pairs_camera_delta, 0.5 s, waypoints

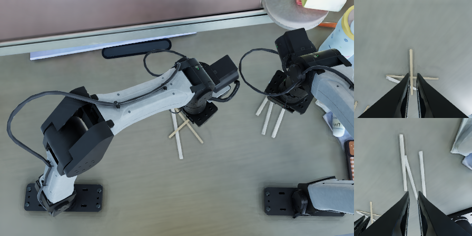R 265 -44 814, 4 19 98, 84 52 -13, 19. L 47 -15 845, 6 24 97, 67 71 -22, 16. Camera 856, -2 -25 -97

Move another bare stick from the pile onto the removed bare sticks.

R: position x=+0 y=+0 z=+0 grip=+1 | L: position x=-6 y=+7 z=+15 rotation rx=+0.0 ry=-2.5 rz=+0.5 grip=-1
